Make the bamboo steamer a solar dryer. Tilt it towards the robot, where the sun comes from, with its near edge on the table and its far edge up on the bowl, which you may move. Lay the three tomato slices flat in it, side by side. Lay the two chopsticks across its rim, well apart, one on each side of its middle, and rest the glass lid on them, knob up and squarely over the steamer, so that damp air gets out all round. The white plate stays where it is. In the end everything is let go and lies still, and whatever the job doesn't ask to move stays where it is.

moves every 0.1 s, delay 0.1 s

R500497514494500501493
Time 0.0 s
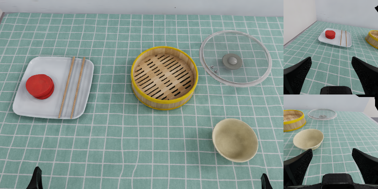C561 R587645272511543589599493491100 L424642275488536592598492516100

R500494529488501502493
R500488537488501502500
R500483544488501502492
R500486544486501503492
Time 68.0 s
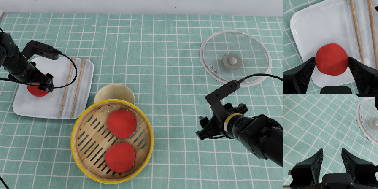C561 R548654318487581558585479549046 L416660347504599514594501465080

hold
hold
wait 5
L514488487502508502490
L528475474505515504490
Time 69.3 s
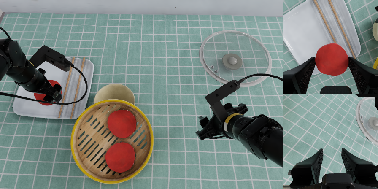C561 R548654318487581558585479549046 L430649333505598517585505447080

L524478478507517507490
L515485487506512505490
L516486486506512505490
L519484484507513505490
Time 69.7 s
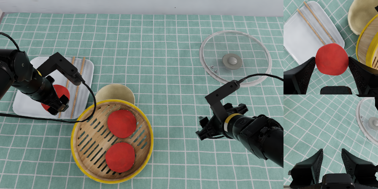C561 R548654318487581558585479549046 L438642324504597523575512435080

L518485485506513505490
L521487484506514505490
L523489481506515506490
L525490479506516506490
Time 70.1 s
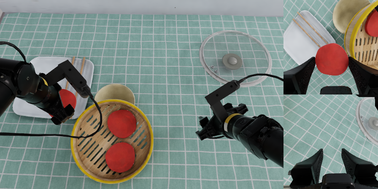C561 R548654318487581558585479549046 L445637317504596527565518426080

L527494478506517506490
L528499478505517506490
L528503479505517507490
L528508479504516506490
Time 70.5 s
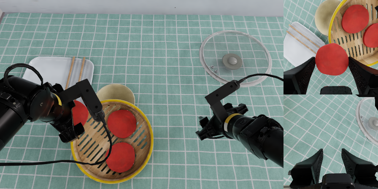C561 R548654318487581558585479549046 L455636307504595529549524416080

L527512480504515506490
L527514480503515506490
L522516486503513505490
L517517491503511504490
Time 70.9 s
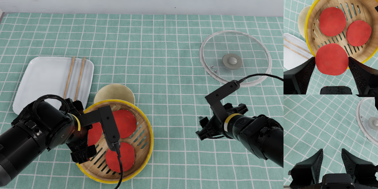C561 R548654318487581558585479549046 L464640298504595529532527409080

L509521499504507502490
L504522505503505502490
L501518508503503501490
L499516509502502501490
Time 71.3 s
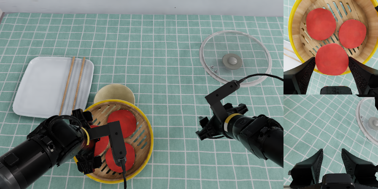C561 R548654318487581558585479549046 L467646295504595531524529407080

L497515509
L497514510
L496513510
L496512510
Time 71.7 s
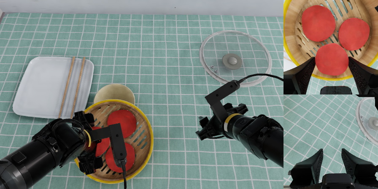C561 R548654318487581558585479549046 L467650296505595531524529407080

L496511509
L496511509502502502490
L496510509502502502490
L497508508
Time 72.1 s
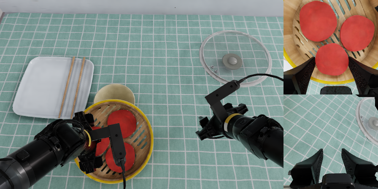C561 R548654318487581558585479549046 L466653297504595531524529407080

L498506507
L498504506
L498503506
L498503506
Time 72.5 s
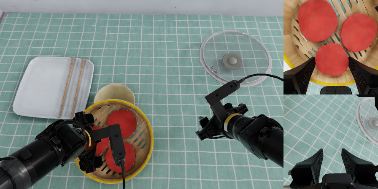C561 R548654318487581558585479549046 L466653298504595532523530407080

L498503506
L499503505
L499501503
hold
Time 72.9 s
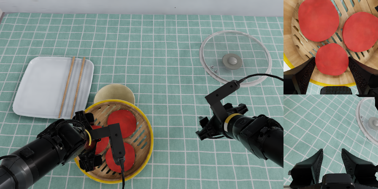C561 R548654318487581558585479549046 L465654299504595532523531408080

hold
hold
hold
L500500500500500499514
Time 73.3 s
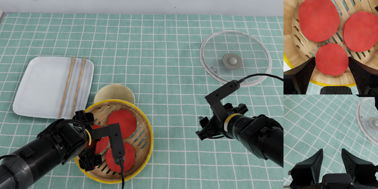C561 R548654318487581558585479549046 L465654299503595533522531408080

L500500500500500500509
L500500500500500500506
hold
hold
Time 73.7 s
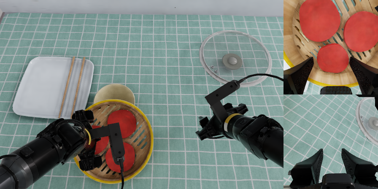C561 R548654318487581558585479549046 L465654299504594533522531408090

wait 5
L500482494
L500464489499499499500
L498459494499496499495
L498463498499493498495
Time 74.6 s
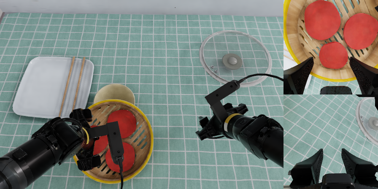C561 R548654318487581558585479549046 L464649298503594533523531408089

L495473509498488496489
L492477518498483494491
L489481525498479493486
L487486529497476493489
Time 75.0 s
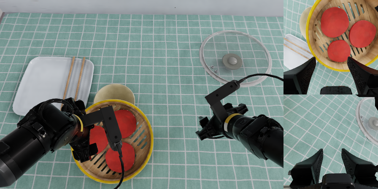C561 R548654318487581558585479549046 L463640302502594533535530411075

L487488530497475492485
L486489531498475491490
L487489531499475491485
L487490531500475490489
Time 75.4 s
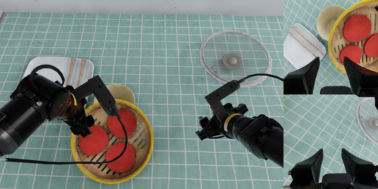C561 R548654318487581558585479549046 L458636313501595532560525424057

L488492530500476490487
L488493529500477490491
L489499530499477491489
L488504531499476491493
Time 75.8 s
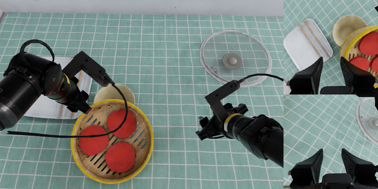C561 R548654318487581558585479549046 L454635323501594533579519442040

L488514532497476491494
L487520532496475491500
L492515522497483494500
L494517520497484494500
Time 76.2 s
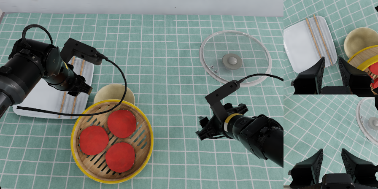C561 R548654318487581558585479549046 L450640333500596530593511464034

L495518520496486495500
L494520521496485494500
L495513513497490496500
L496510510497491496500
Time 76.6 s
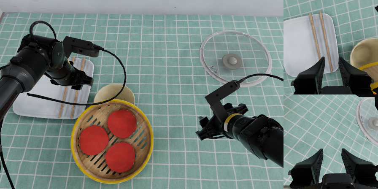C561 R548654318487581558585479549046 L449646339500597526597507476033

L498508510498492497500
L498509510498492497500
L497508508498493497500
L498506507498494497500
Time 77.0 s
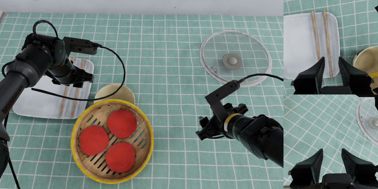C561 R548654318487581558585479549046 L447651343499597523599504486033

L498504506498495497500
L499504506498495497500
L499504505498495498500
L499504505498495498500
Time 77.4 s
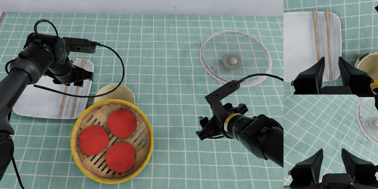C561 R548654318487581558585479549046 L447654345500598521599502490033

L499501503499496498500
L499499502500497498500
L500497501
L501497501
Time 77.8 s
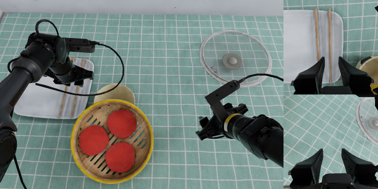C561 R548654318487581558585479549046 L446656346500598520600502493033

L501497501
L501497501
L501497501
L500497501
L500497500
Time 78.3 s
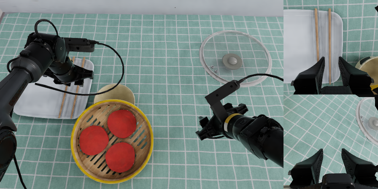C561 R548654318487581558585479549046 L446655346501598520600500494033

hold
hold
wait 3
L498503506500500500494
L497508513500500500494
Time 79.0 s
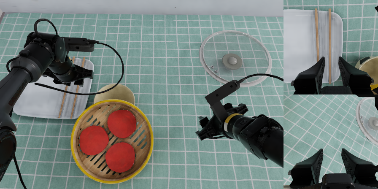C561 R548654318487581558585479549046 L446655346501598520600500495032

L496516512499500501495
L497523507497501501500
L498523503497501501500
L499520503
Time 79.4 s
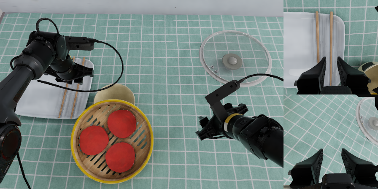C561 R548654318487581558585479549046 L446658349501598519600500496027

L499516503
L500514503500501500500
L499515502
L499517501498501501500
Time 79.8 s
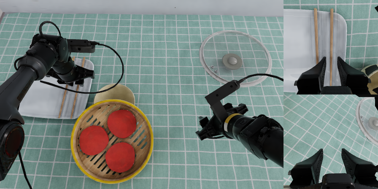C561 R548654318487581558585479549046 L446661349501598518600500496027

L500518501
L500515501
L500510501
L500507501
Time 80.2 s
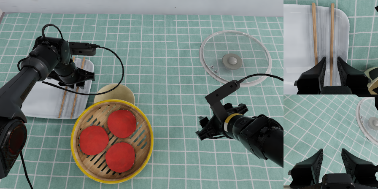C561 R548654318487581558585479549046 L445665349500599516600500496027

L500507501
L500507501
L500507501
L500506500
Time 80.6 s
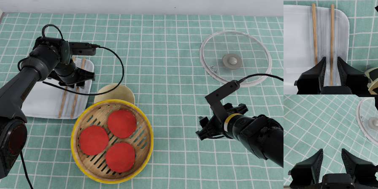C561 R548654318487581558585479549046 L446665349500599517600500496027

L500505500
L500502500
hold
hold
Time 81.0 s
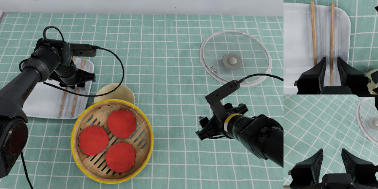C561 R548654318487581558585479549046 L446666349500599517600500496027

hold
L499500500500501500473
L499500500500501500473
L500500500500500500486
L500500500500500500495
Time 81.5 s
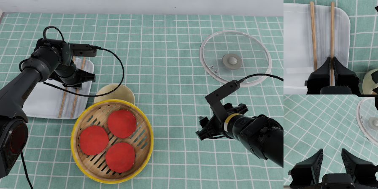C561 R548654318487581558585479549046 L446666349500599517600501495006

L500500500500500500495
L500500500500500500495
L500482497
L500465493
L500467494
L500474496
L500487498
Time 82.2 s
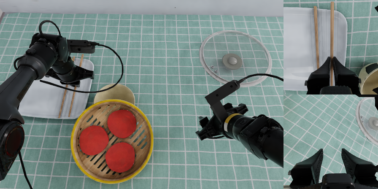C561 R548654318487581558585479549046 L445660348500599517600501495006

L500493499
L500493499
L500493499
L500493499
L500495499
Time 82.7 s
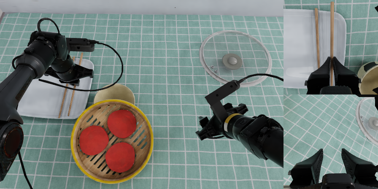C561 R548654318487581558585479549046 L445659348500599517600501495006

L500497500
hold
hold
hold
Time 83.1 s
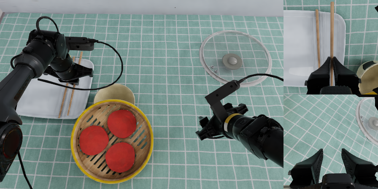C561 R548654318487581558585479549046 L445658348500598517600501495006

hold
L500476500507500499495
L500452500514500498495
L503442496517500498495
L507444495517500498495
L517457485513499499495
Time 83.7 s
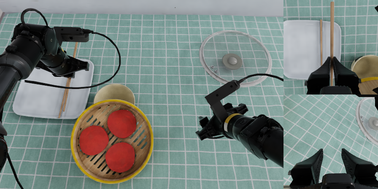C561 R548654318487581558585479549046 L445643347502596529600499495006

L528467475509498499495
L533477471506498499495
L533483471505497499495
L531487472504497499495
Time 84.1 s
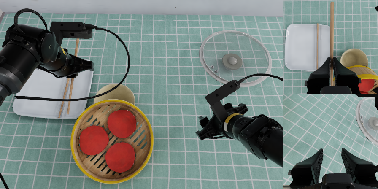C561 R548654318487581558585479549046 L453631339503592538600499496006

L522492481503498500495
L522498480503498500495
L525503477502498500495
L530506472501497500495
